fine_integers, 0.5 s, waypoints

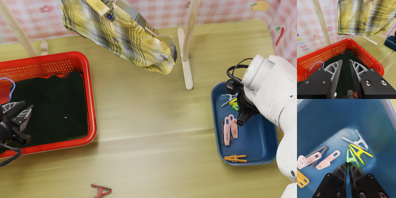R 505 -244 18, 0 -1 -100, 94 -33 0, 3. L 343 324 194, 79 -23 -58, -27 -96 2, 20. Camera 103 -35 1057, 35 7 -93, 20 -98 0
50500,-24394,1844,25603,18118,-65,302,34259,32350,19359,26496,-3474,13698,2001

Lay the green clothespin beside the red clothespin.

50043,-24137,6135,25617,18121,-98,0,34260,32338,19346,26504,-3480,13694,1980
